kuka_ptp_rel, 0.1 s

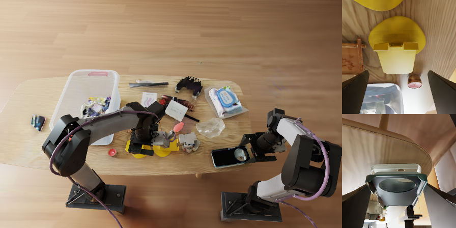R joints -14 87 47 -55 -8 63, 203 -304 36, -5 17 -98, -98 -21 2, 77. L joints -40 93 62 -59 0 53, 210 172 62, -2 2 -100, -100 6 2, 87. Camera -137 3 865, 54 3 -84, 6 -100 0

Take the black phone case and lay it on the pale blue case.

R: GRIP(65.8)
L: PTP_REL {A1 -0.31, A2 -0.01, A3 -0.04, A4 0.01, A5 -0.24, A6 -0.11}
L: GRIP(87.0)
